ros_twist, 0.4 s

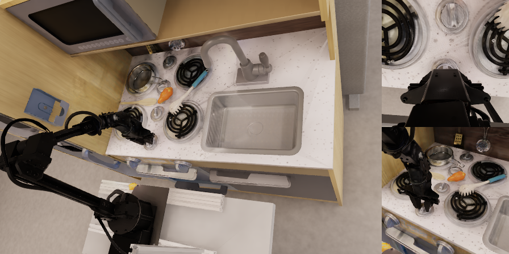R 221 50 92, 0 -1 -100, 9 -100 1, 29. Camera -8 -500 767, 32 48 -81, 17 -87 -46

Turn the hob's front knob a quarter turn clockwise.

twist: {linear: {x: 0.001, y: 0.004, z: 0.001}, angular: {x: 0.00, y: -0.01, z: 0.02}}
gripper: {position: 0.000}
